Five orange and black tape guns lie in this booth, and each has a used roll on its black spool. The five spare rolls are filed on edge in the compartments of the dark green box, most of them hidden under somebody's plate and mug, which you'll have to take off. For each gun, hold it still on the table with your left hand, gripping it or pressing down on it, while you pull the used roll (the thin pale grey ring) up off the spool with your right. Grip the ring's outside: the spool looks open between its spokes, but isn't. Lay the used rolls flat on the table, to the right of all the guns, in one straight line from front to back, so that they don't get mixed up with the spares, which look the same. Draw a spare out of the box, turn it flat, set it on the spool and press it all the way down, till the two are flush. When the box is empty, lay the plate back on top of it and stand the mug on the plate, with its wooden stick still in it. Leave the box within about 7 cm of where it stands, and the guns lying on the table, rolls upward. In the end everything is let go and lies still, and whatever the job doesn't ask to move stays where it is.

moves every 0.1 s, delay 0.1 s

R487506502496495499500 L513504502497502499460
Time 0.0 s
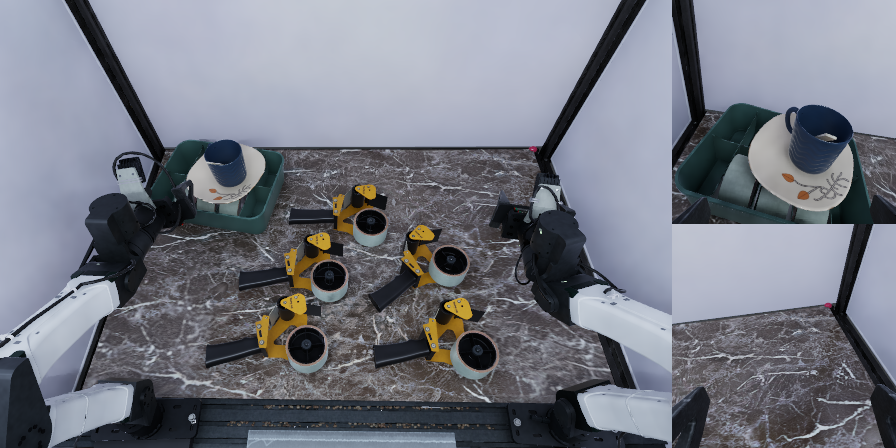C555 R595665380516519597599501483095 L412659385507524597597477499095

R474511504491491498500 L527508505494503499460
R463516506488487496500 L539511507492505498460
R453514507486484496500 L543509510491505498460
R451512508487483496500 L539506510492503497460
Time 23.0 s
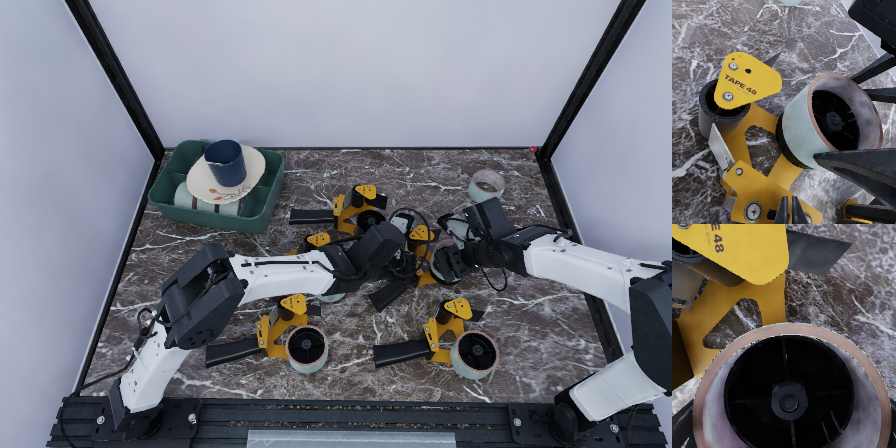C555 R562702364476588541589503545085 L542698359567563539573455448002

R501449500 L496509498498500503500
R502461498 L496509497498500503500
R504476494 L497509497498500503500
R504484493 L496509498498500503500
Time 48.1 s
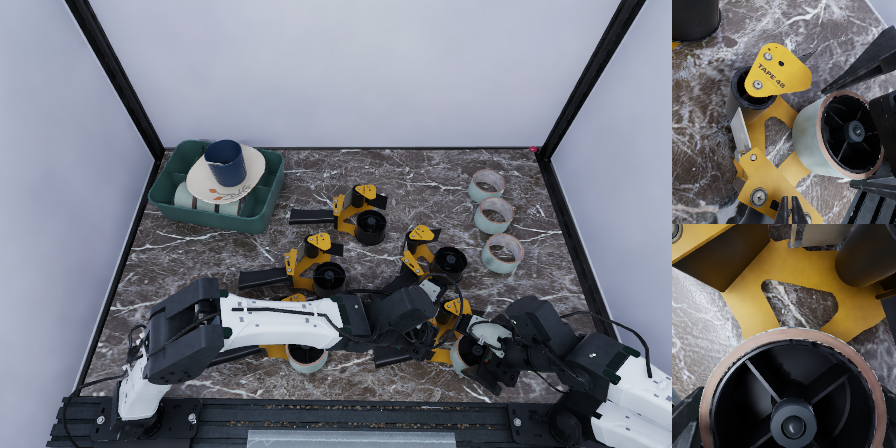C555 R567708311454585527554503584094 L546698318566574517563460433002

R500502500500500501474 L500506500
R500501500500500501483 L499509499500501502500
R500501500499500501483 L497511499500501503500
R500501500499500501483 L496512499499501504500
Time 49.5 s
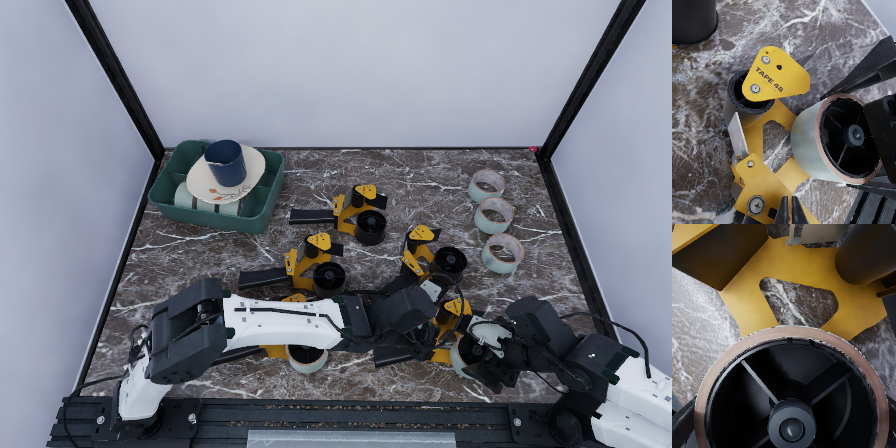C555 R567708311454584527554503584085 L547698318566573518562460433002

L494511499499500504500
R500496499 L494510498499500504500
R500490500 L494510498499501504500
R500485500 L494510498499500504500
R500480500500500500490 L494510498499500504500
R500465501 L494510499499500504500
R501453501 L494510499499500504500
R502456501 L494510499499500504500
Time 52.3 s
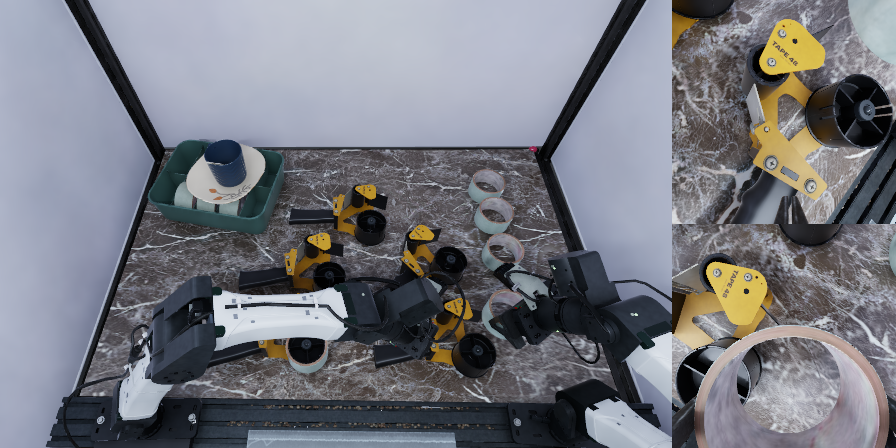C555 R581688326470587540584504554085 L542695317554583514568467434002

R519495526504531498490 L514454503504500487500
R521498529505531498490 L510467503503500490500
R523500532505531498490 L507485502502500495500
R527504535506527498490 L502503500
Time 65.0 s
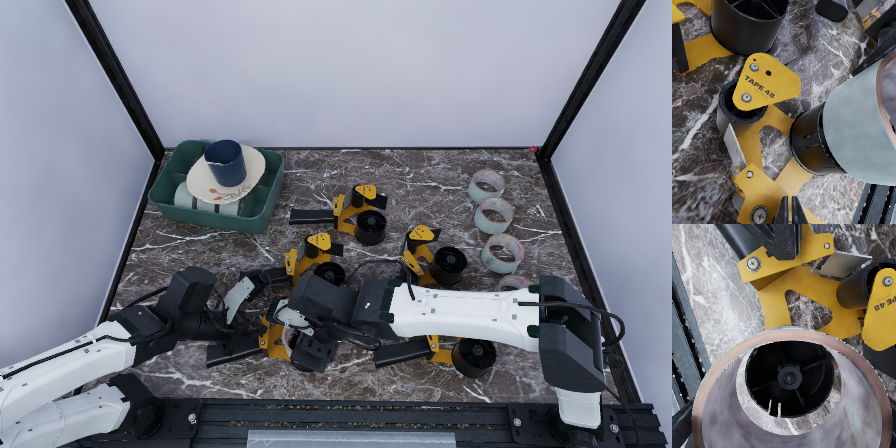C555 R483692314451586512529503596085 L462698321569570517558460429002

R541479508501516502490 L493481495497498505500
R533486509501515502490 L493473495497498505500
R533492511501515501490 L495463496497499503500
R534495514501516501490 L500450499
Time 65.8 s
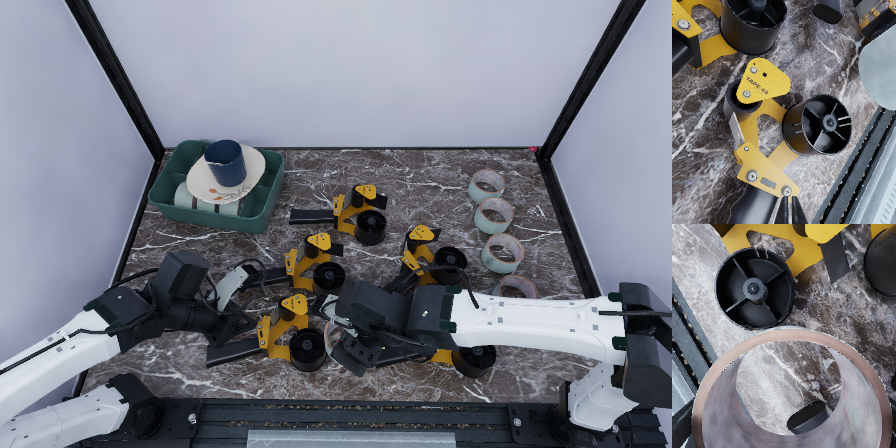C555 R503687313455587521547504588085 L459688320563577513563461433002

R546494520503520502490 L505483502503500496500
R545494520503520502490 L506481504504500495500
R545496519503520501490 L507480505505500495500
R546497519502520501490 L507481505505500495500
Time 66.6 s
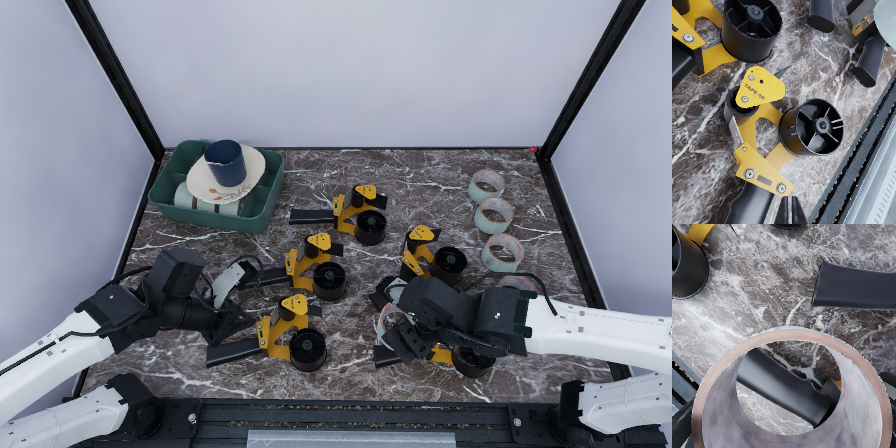C555 R529686319461585535572504570085 L459684320564575515562461432002

R553504515501519497490 L502498501
R554504514501519496490 L502498502
R555505513501519496490 L501499502
R555505511501519496490
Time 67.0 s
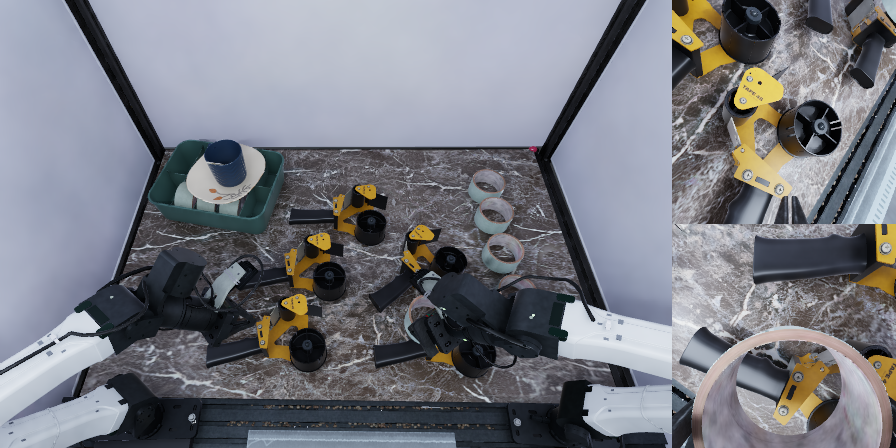C555 R543686322466585541581504558085 L459683320564575515562461432002

R555506510500519496490
R555506508500519495490 L498500513508503501528
R555506506500519495490 L495499525515505503528
R555507501500518495490 L492499536522508505518
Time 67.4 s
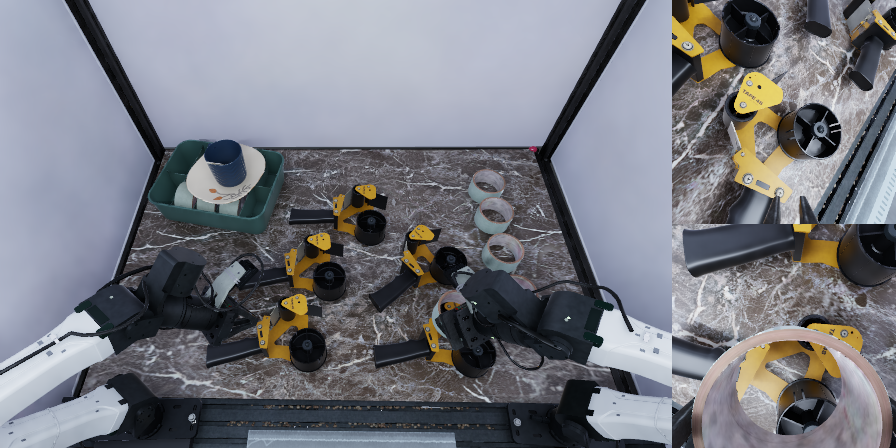C555 R557686324473585546589505544085 L460683321565574517561463430020

R556507498499518495490 L490499543526509507500
R556508494499518494490 L489499544528510508500
R555509491499518494490 L489498544530511509500
R555513490498517494490 L486496544531511510500
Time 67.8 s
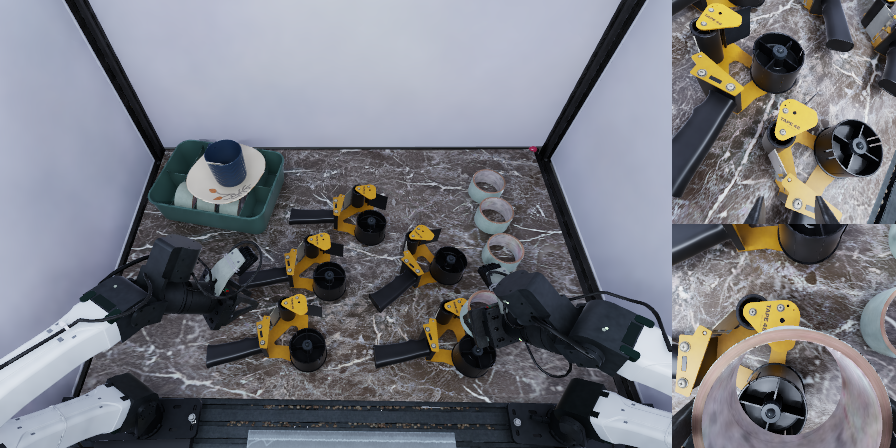C555 R570686324480584550595505530085 L457683332563573528558480421029

R556516490498517494490 L485497544531511511500
R555519493497516493490 L482496543530510513500
R551523494497513493490 L481497543529510514500
R545528496496509494490 L478498541529509516500
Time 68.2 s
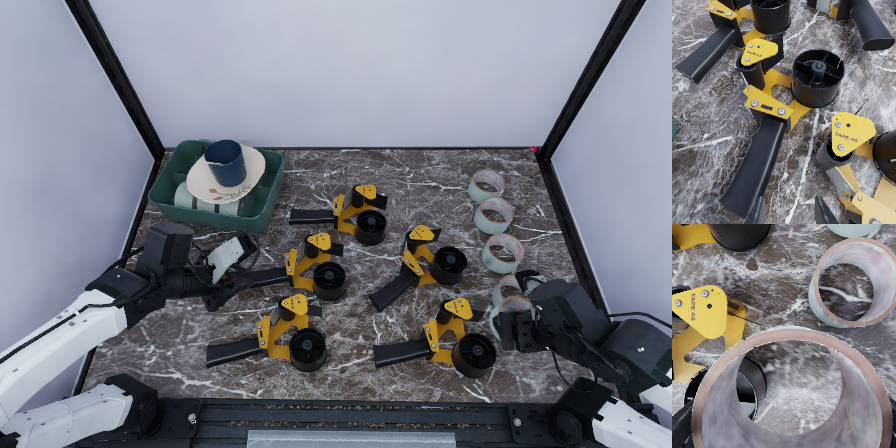C555 R586688322489583555599505512085 L454683344560569541552506415029

R540533496495506495490 L477497541529509516500
R526539497496501496490 L475496540528509517500
R512540499498497497490 L473497539527508518500
R501536502500494498490 L471498537526508520500
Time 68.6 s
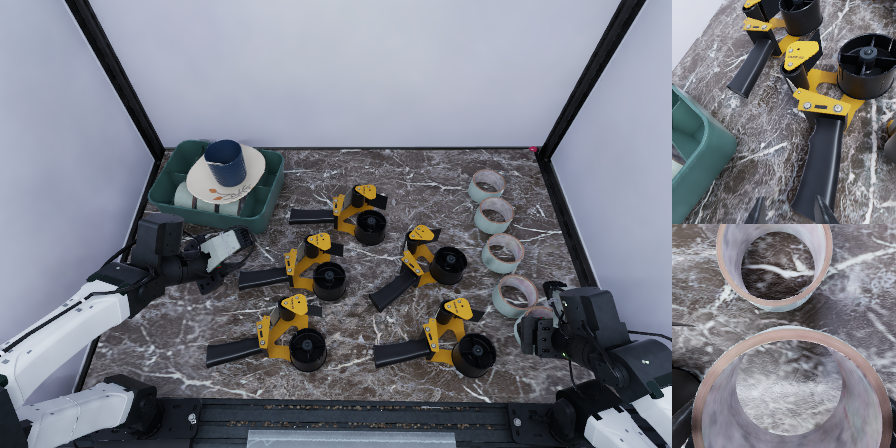C555 R599699320500586552600502498085 L447683356554565554543533416029

R498528505502495499490 L470497536526507521500
R499518508503498500490 L469497535525507522500
R500512509504499500490 L467497534524506523500
R501506508503500500490 L465497532523506524500
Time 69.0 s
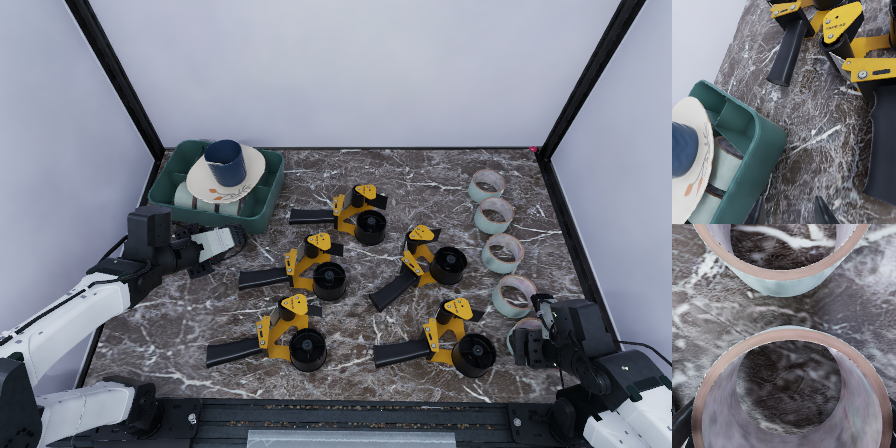C555 R598709319498587550600501503085 L440682366547560565531557424029

R501502506 L464496531523505524500
R501500505 L463496529522505525500
R502500504 L462496528521504526500
R502500503501500499514 L461498528520504527500
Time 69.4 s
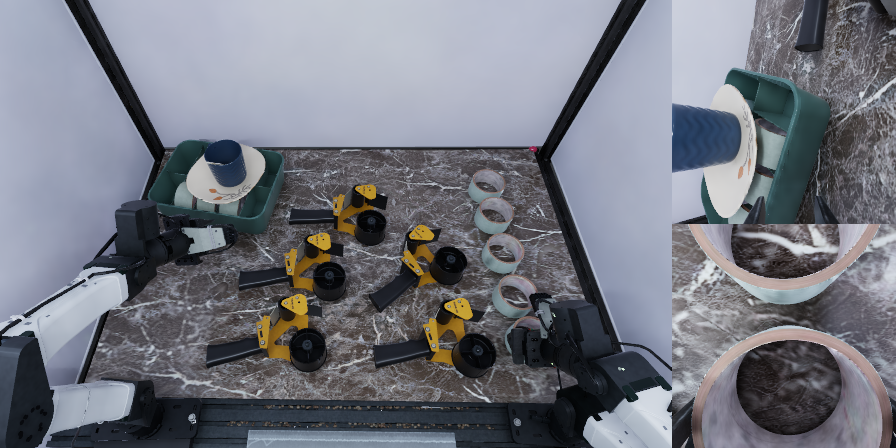C555 R598710320497585552600501503085 L430682375539555574515576436029

R503500502500500499510 L461499529519503527500
R502500501500500499509 L468500527516503523500
R502499500 L476500525513502519500
R501485499 L486499523510502513500
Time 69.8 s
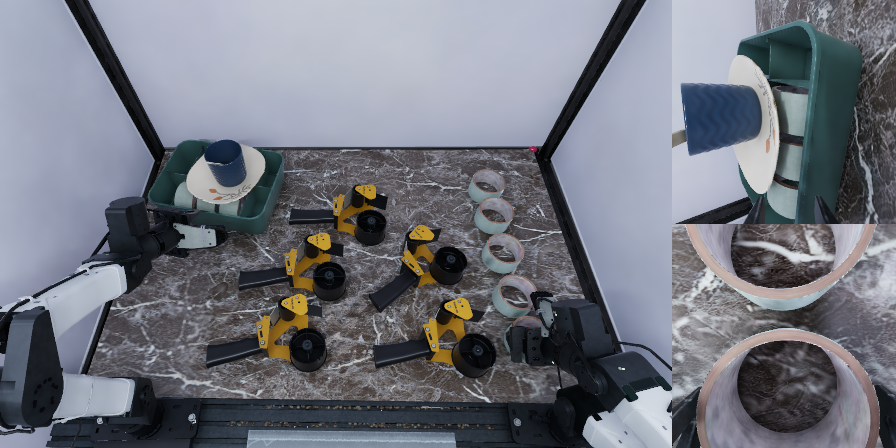C555 R598710321497585553600501503094 L420683382530550581496586448029

R501473499 L491499520508501509500
R501463499 L493500517505500506500
R501470498 L494500511504499504500
R502479494496500498500 L495500510503499503500
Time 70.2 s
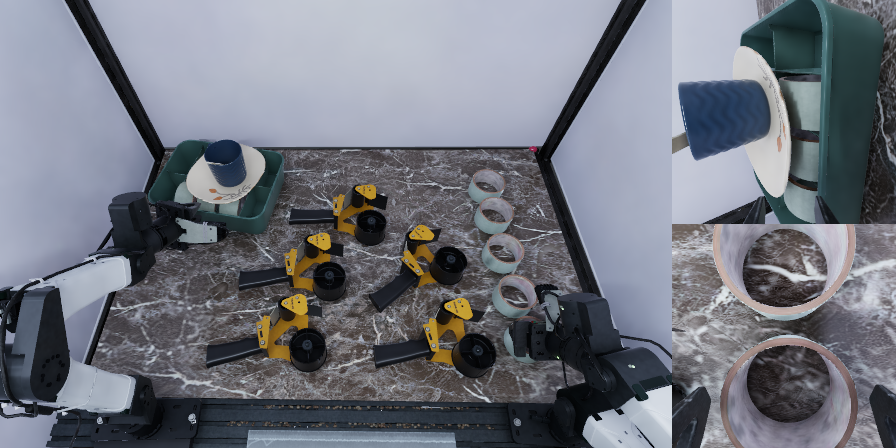C555 R598702323497583556600502503094 L419684388528547583489588454029

R503486492495500498500 L496501508502499503500
R503483493495500498500 L497503508501499503500
R502482495497500498500 L497503507
R502484495497500498500 L496503505
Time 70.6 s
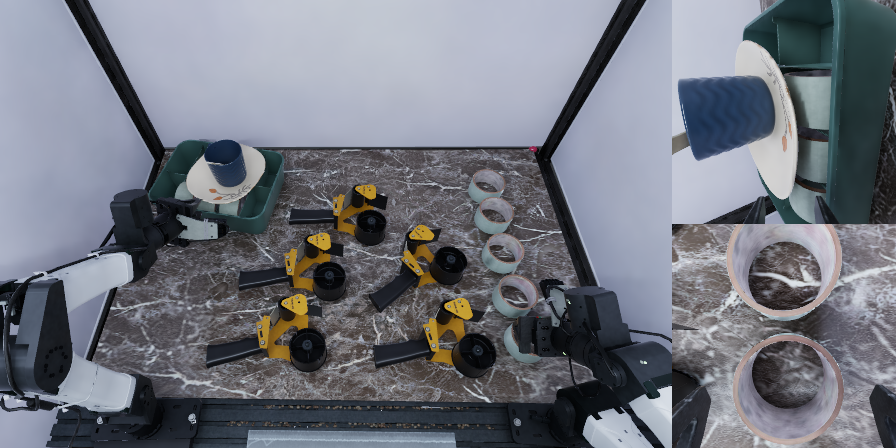C555 R598697322497584555600502503094 L419684390527546584488589455029

R502488495497500498500 L497503504
R502488495497501498500 L498503504
R502488496497500498500 L499503504
R502487496 L499503505
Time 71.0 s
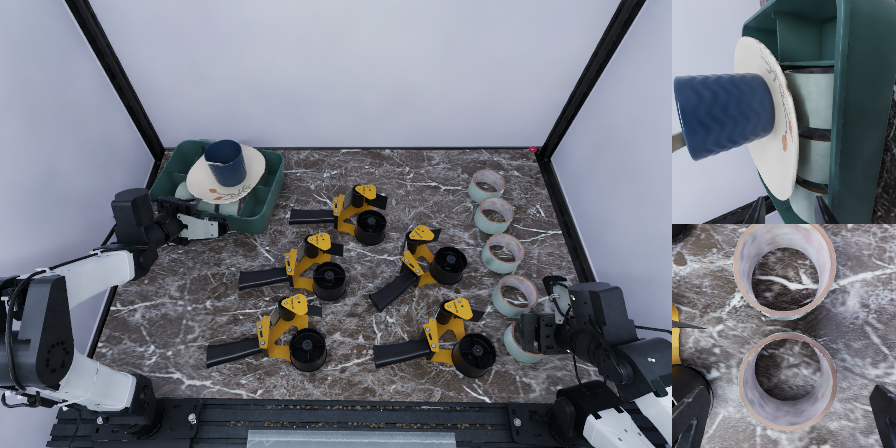C555 R598694322497584554600501504094 L419684391527546585488589455029

R503490496 L499502503
R503493496 L499502502
R503495496 L500502501
R503496496 L499502501
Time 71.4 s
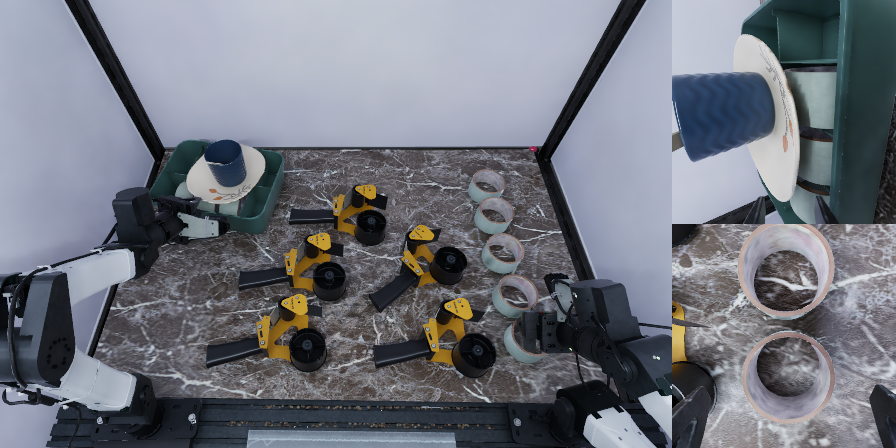C555 R598692322497584554600501504094 L418685392526546585488589455029

R503495497 L499502501
R502495497 L499502501
R502496498
R502499498
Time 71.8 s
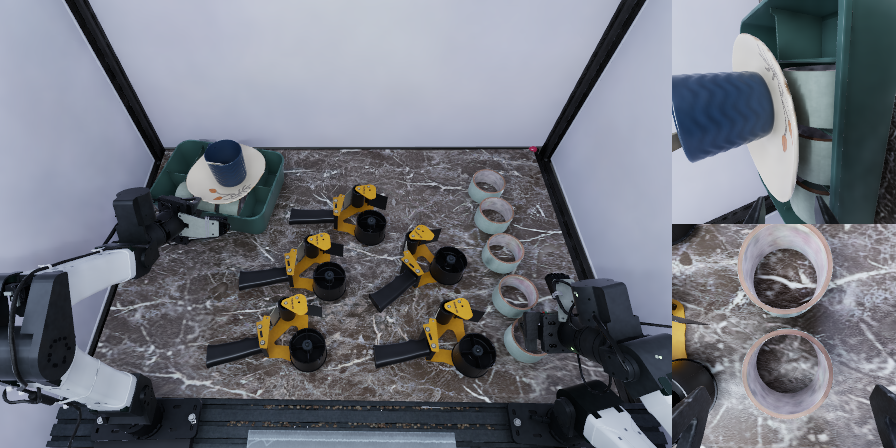C555 R598691321497585553600501504094 L418685392526546585487589456029

R501500499
R501500499
hold
hold
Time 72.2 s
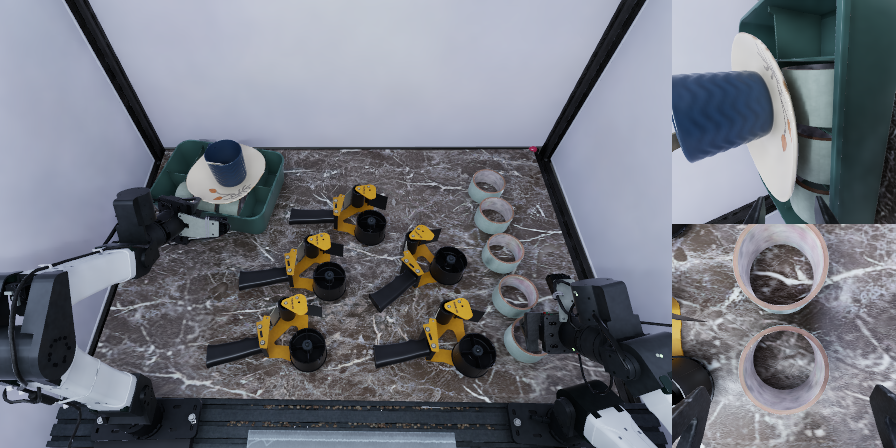C555 R599691321498586552600500504094 L418685392525546585487589456029

hold
L504507505
L507513510
L507513510
L505508512
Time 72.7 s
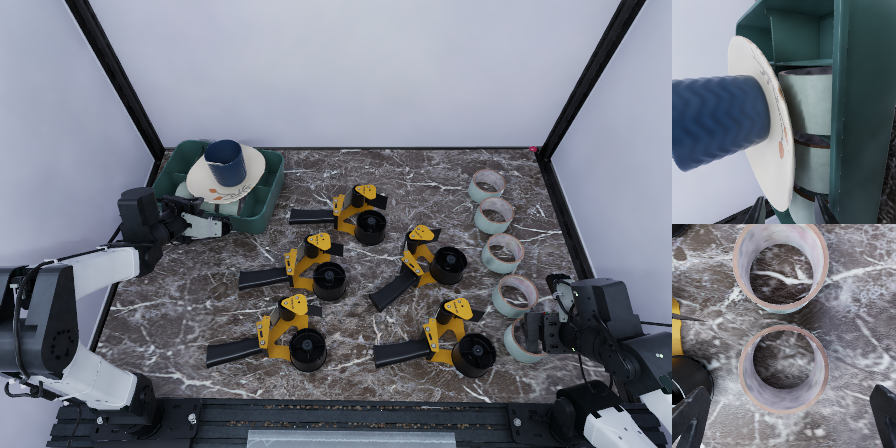C555 R599691321499586552600500504094 L420688394526547584486588455029

L503500514
L502496513
L502498511
L502501509
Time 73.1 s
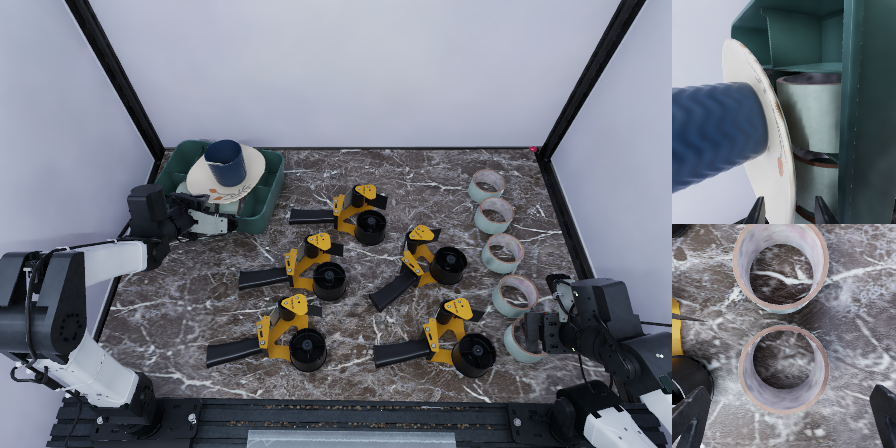C555 R599691321498586552600500504094 L421689398526547585485589456029

L502501509
L502501507
L501501506
L501500506
